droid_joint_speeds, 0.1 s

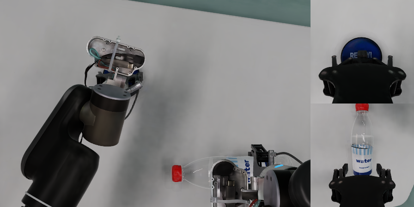R joints 72 46 -84 -108 -12 57 66, 440 -146 96, 31 3 -95, 95 8 31, 68. L joints -39 2 29 -61 -31 52 27, 646 121 43, 67 5 -74, 7 -100 0, 0. Camera 252 11 820, 39 4 -92, 9 -100 -1

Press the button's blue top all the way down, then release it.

[0.00, 0.00, 0.00, 0.00, 0.00, 0.00, 0.00, 0.01, -0.24, -0.01, -0.01, 0.12, 0.01, 0.14, -0.02, 0.41]
